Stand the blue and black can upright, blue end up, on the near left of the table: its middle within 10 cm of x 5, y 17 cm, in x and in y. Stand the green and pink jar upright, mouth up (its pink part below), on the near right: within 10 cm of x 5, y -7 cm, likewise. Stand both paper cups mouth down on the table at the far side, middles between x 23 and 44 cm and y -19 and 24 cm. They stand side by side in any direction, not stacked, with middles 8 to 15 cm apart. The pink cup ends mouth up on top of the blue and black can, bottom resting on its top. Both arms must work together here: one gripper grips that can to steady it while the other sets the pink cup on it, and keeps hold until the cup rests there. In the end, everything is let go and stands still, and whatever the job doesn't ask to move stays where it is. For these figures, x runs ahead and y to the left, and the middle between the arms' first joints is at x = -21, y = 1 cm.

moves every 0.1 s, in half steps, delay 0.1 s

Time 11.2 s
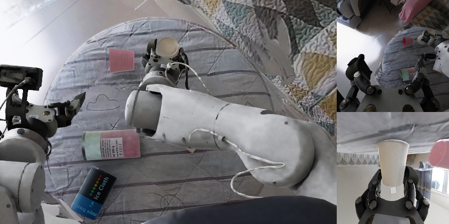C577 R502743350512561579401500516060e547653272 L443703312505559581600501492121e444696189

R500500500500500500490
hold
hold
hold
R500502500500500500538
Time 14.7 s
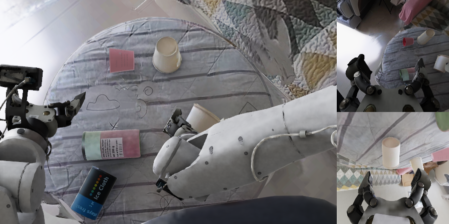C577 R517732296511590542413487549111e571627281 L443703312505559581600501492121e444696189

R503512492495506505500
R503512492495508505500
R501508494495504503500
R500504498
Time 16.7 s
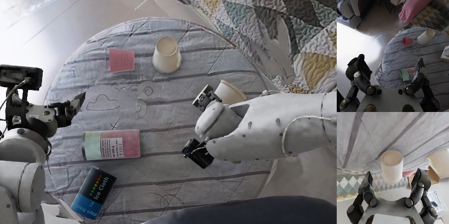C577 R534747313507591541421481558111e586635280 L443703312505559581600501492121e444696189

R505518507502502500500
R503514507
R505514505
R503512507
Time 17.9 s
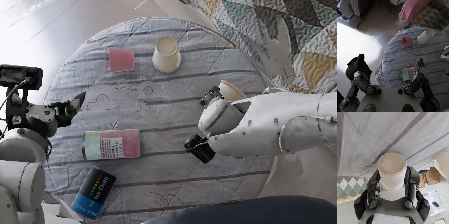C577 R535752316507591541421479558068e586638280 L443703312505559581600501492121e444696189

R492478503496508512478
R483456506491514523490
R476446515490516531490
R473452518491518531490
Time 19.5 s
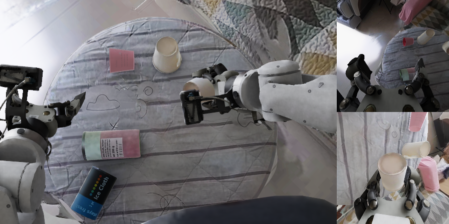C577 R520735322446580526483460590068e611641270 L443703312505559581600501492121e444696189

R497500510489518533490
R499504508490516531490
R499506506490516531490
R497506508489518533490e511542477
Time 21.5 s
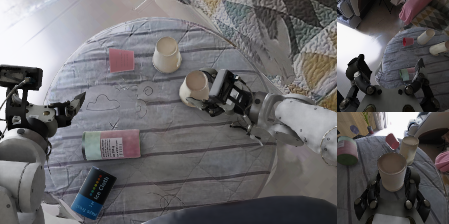C577 R516743326412526539540500591068e607669260 L443703312505559581600501492121e444696189

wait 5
R500504502
R499510504
R500510502
R498510500
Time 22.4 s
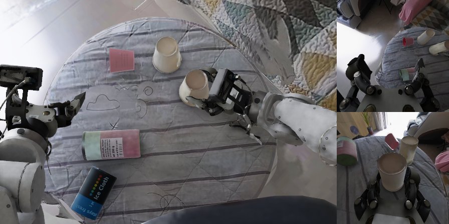C577 R515744327412525539541500591068e606670260 L443703312505559581600501492121e444696189

R498508500
R500510498
R500510498
R500510498
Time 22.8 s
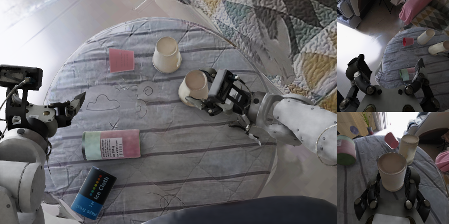C577 R515745327412525540541500591068e605671260 L443703312505559581600501492121e444696189

R500510498
R501512496
R500500500500500500490
hold
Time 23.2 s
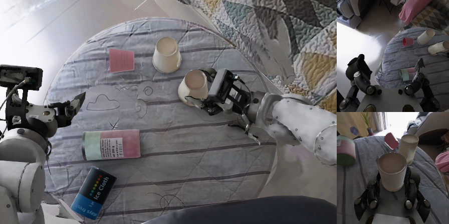C577 R515745327411524540541500591068e604671260 L443703312505559581600501492121e444696189

hold
hold
R500502500500500500535
R500500500500500500535
R500500500500500500528
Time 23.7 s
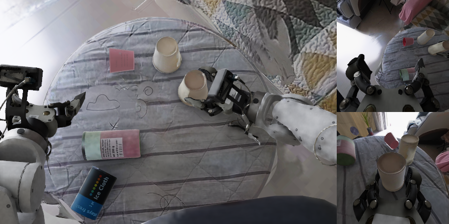C577 R515745327411524540541500591084e604671260 L443703312505559581600501492121e444696189

R500500500500500500509
hold
hold
hold
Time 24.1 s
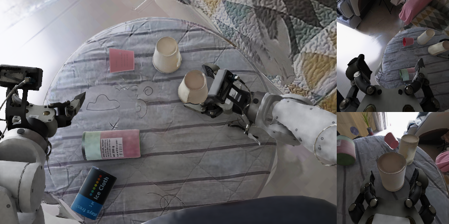C577 R515745327411524540541500591101e605671260 L443703312505559581600501492121e444696189

R511476495503498496500 L498496498502512502500
R524452489507494493500 L496492497505524505500
R526432488512490488500 L490498499505520507500
R523430483514488484500 L494504497501516504500
R514440484514490488500 L498504498500514502500
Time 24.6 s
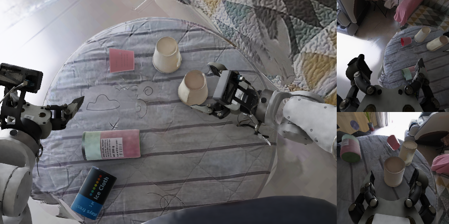C577 R518737324411529536536492593101e613664259 L444702312515557581598505478121e439695188

R501452478514488484500 L500506500500514502500
R489456466517484478500 L506508501502516502500
R471456460520482477500e523470493 L508510501500516502500
R464466456520482477500e515478496 L508512499498514500500
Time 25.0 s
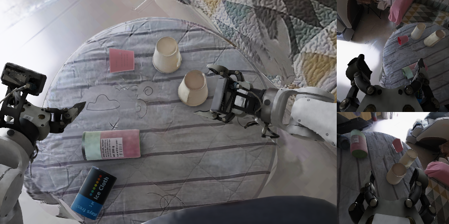C577 R518728318413538531524477594101e620655258 L445703312524557579594506467121e435694188

R454472453519482479500 L510510501498512500500
R451480450518480476500 L512512502498510500500
R447488446516480476500 L516512500498510498500
R443488445518480476500 L516514498498508498500
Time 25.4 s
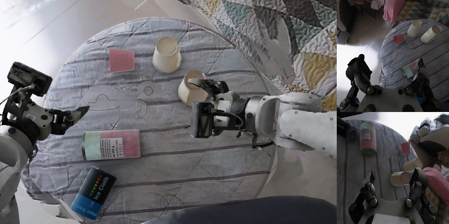C577 R510725309418551526506462592101e621652260 L448706311531558576591505459121e433694189

R459492462512486486500 L510508499
R459492462510488487500 L510506501498504498500
R456500455513486480500 L510508501
R454494455510484485500e473508516 L508508499498502500500
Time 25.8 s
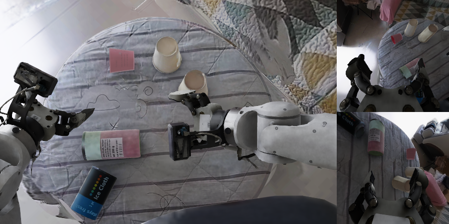C577 R502724300424560523491454588101e617651263 L450707311535558574590503456121e432694190

R454496457508486485505e469510518 L508506499498504500500
R453502451511486481505 L508506499
R453498451508484487500 L504504501498502498500
R454498453508484485500 L504504501
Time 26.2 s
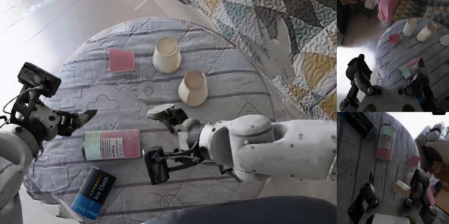C577 R493725292430568521476450583105e610652268 L452709311536558573589502454121e432694190

R453504451511484479500 L504504501
R454498453510484485500 L504504501
R454500451510484485500 L504504501498502500500
R453504449511482479500 L504504499
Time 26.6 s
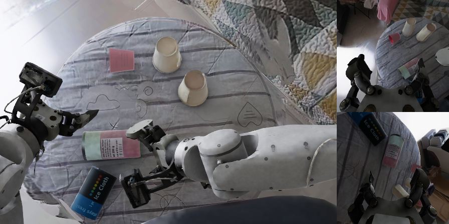C577 R485726283437575519462449577106e599652273 L452709311537559572589501454121e432694190

R456500451508484483500 L504500501
R458502456508484483500e434510513 L504502501
R454508451511482479500e420512511
R458502458506486487500
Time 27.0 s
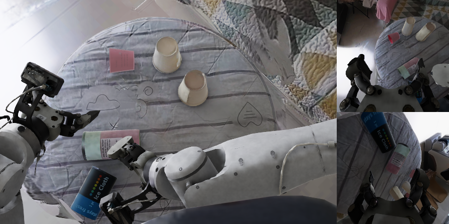C577 R478727274447583519446450568106e586652277 L453710311537559571588501453121e432694190

R460502454507484483500 L502500500500502498500
R462506456511484479500
R463500460508486487500
R472504468506486487500
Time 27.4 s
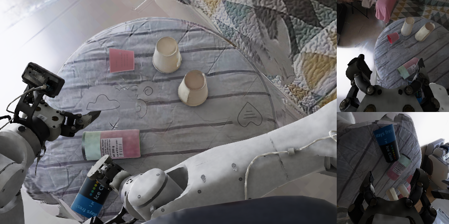C577 R470728265456588518434454559106e571653278 L453710311538559571588500453121e432694191

R475508474508486485500
R475506474506488487500
R481504479506490489500
R484506488505490491500
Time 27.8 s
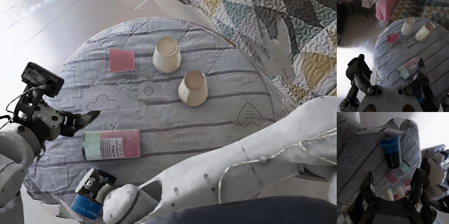C577 R466730260463591519425459551106e560652276 L453710311538559571588500453121e432694191

R487508490503492490500
R491510495503494490500
R491508495505492493500
R491508495505492493500e479510489
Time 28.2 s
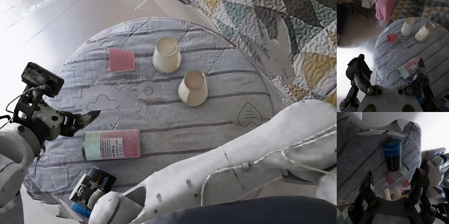C577 R464731258468593519419463546106e554652275 L453710311539559571588500452121e432694191

R491508495505492491500e479512489
R491506493501496494500
R495502495
hold
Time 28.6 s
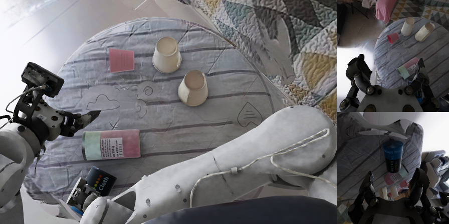C577 R463733257472594520415466541106e551653273 L453710311539559571588500452121e432694191

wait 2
R491528505
R482554510
R486560510
R493536503e498530486
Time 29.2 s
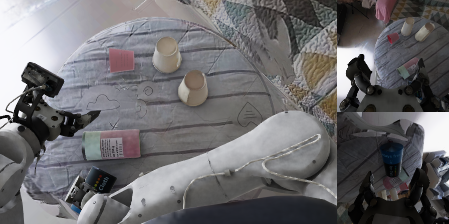C577 R461739259472594520416466541106e549656272 L453710311539559571588500452121e432694191

R493530503e502530486
R492532503
R493530505500500500500
R495524503
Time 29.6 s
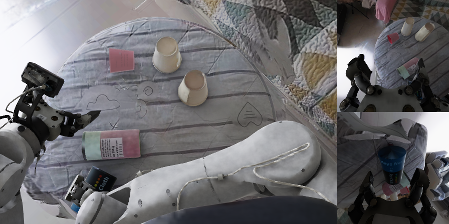C577 R459746260472594520416466541106e548661269 L453710311539559571588500452121e432694191

R495520503
R495518503e504522488
R496516501e506524489
R498514500
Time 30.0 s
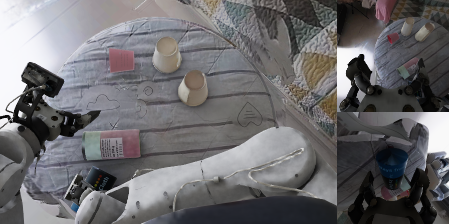C577 R458750260472594520415466540106e547663267 L453710311539559571588500452121e432694191

R498514502
R497510504
R500506500500498500460
R500504500500498500460e507514495
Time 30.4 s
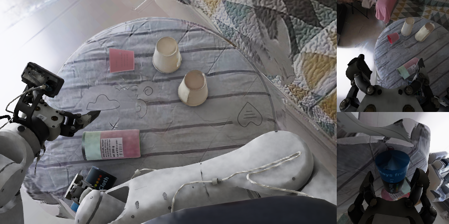C577 R457752261472594520415466541100e547665266 L453710311539559571588500452121e432694191

R500502502500500500460e507514495
R500502500500502502471
R502502500500500500476
R502502500500500500476
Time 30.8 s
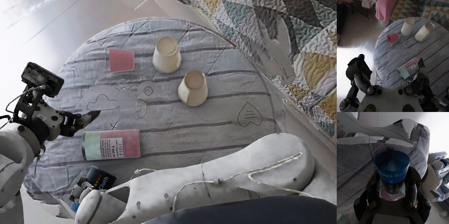C577 R457752261471594520415466541070e548667266 L453710311539559571588500452121e432694191

R502502500500500500476
R508474497493502509490
R515448494486506516490
R516440500480508523490
R516446502478510529490
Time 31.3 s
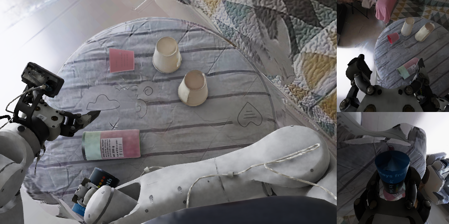C577 R459746259465593513419463545070e555666268 L453710311539559571588500452121e432694191

R518460505476510529490
R516470504476510527490
R513478506476512527490
R512482504474512527490e571524486
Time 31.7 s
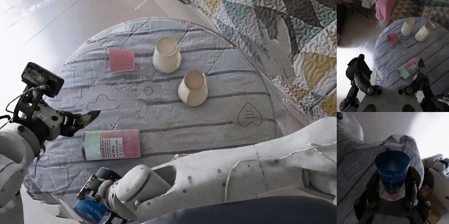C577 R461739258447585499431457558070e571667271 L453710311539559571588500452121e432694191

R510486503474512525490e563526481
R508490503472512526490
R506492503472512526490
R509498507474514525490
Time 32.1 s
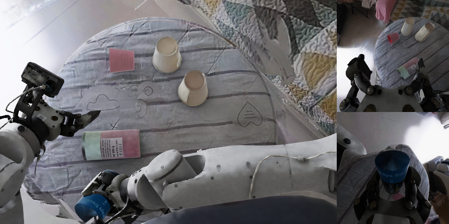C577 R462735257431571487444458571070e583671268 L453710311539559571588500452121e432694191

R507498507475514523490
R505500505475514523490
R503500507474514525490
R503504505472512524490
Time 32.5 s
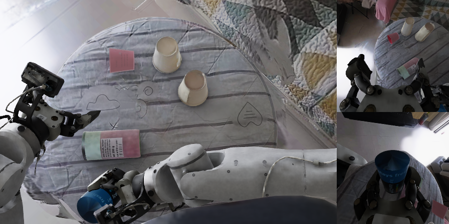C577 R463734257418554482458464583070e590675263 L453710311539559571588500452121e432694191

R503506505473514522490
R503506507473514522490
R502506502473514522490
R501510506473516522490
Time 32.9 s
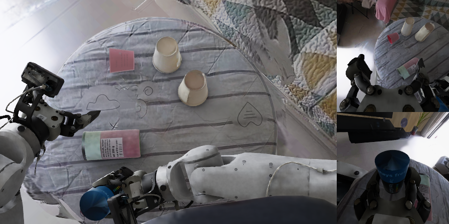C577 R463734257408534480471476593070e592680258 L453710311539559571588500452121e432694191

R502512502473514522490
R502514502473514522490
R498514502479512517490e489530464
R498516500486508512490
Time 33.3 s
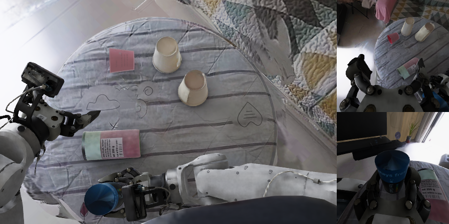C577 R464736258402515485483491598070e592685252 L453710311539559571588500452121e432694191

R498512500486506512490
R498514500486506510490
R498510502491506507490
R496504501
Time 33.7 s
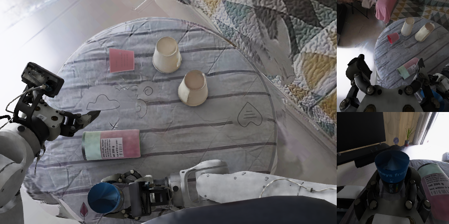C577 R464739258401506488488499599070e589689247 L453710311539559571588500452121e432694191

R496498501
R498496502
R498496502
R498496502
hold
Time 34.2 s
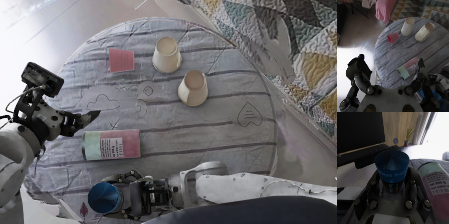C577 R464740258401506489489500599070e589690247 L453710311539559571588500452121e432694191

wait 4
R500504502
R499510504
R499514504
R500512500
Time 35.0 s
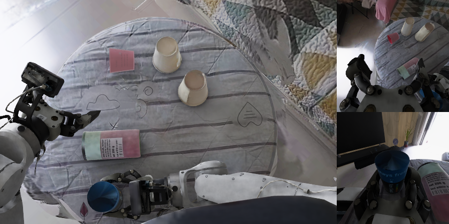C577 R464740259401505489489500599070e588690247 L453710311539559571588500452121e432694191

R500510498
R502510498
R502512498
R502512498
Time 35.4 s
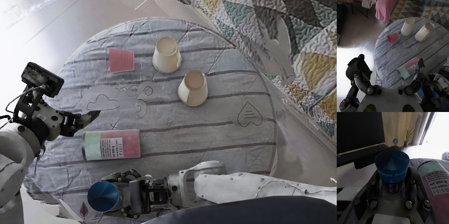C577 R463741259401505489489500599070e587690246 L453710311539559571588500452121e432694191

R502512498
R502514498
R500500500500500500490
R500500500
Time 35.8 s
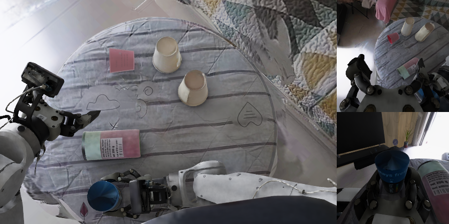C577 R463742259401504489489500599070e586691246 L453710311539559571588500452121e432694191

hold
hold
hold
L513504510498512512500
L525508520499522522500
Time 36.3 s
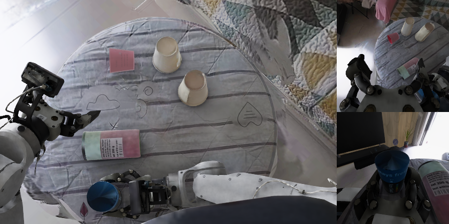C577 R463742259401504489489500599070e586691246 L454710311539560570587501451121e432694192

L532508531500526526500
L532514531498528526500
L530516533496528528486
L527516534496526528486
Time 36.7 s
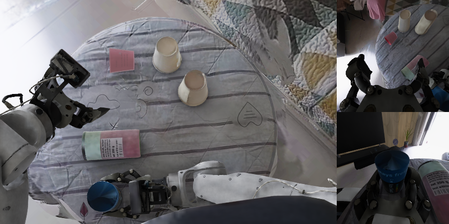C577 R463742259401504489489500599070e586691246 L459713317540568562575515435118e428692202

L527516534498526526477
L525518534498526526484
L523522534496526528481e472468567
L523520534496526528488e470460570
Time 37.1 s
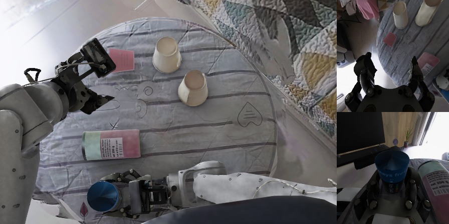C577 R463742259401504489489500599070e586691246 L465717323537577553557526422092e426689216

L519522533496526528492
L520524531496526528500
L522524531496526526500e495460566
L524524532496526526500e493454566
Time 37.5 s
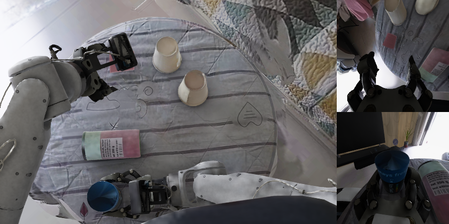C577 R463742259401504489489500599070e586691246 L469722329530585544535533412082e424682229

L510526528498524528500
L511524524497522524500
L514520516498516516500e504466541
L510514514498512512500e493464535
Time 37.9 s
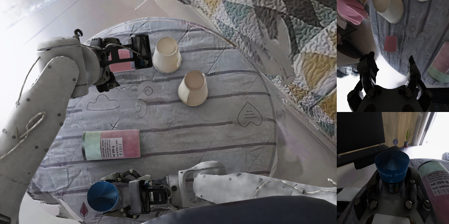C577 R463742259401504489489500599070e586691246 L471727334522590537515535407082e424675239

L499516510498510514500
L499514508499508510500
L505512507499508508500e499474522
L505512507499508508500e494468525
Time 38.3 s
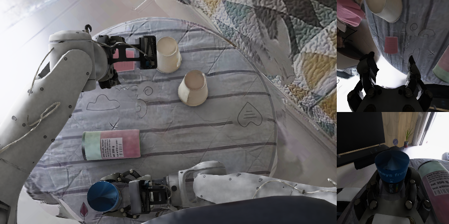C577 R463742259401504489489500599070e586691246 L472731336518592535506534406082e424670245

L497512508499508510500
L497510506499506508500
L504504503
L506500501e497486508
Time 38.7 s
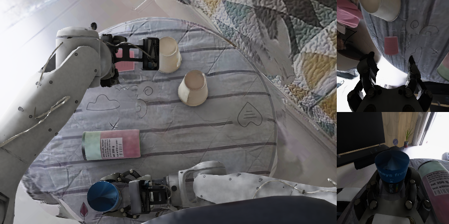C577 R463742259401504489489500599070e586691246 L472733337515593533500534406082e424666248

Le495486507
hold
hold
hold
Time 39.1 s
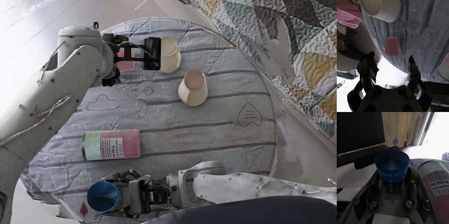C577 R463742259401504489489500599070e586691246 L472732338515593534499534406082e424665249

hold
hold
hold
hold
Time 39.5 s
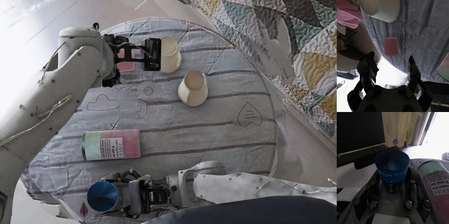C577 R463742259401504489489500599070e586691246 L472733337514593533499534406082e424665249

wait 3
L498528512
L497554524
L497562522
L500536514e519484521
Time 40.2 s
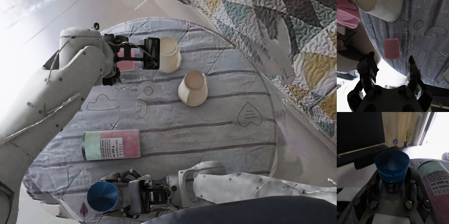C577 R463742259401504489489500599070e586691246 L472740341515593534500534406082e427664251

L500528512e517480521
L498528516
L496530514
L503524510
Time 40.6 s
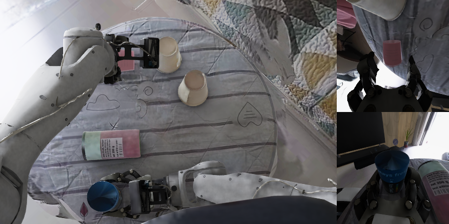C577 R463742259401504489489500599070e586691246 L471746344515593534500534406082e431662254

L503518508
L503514507
L501512506
L501514506e514488512
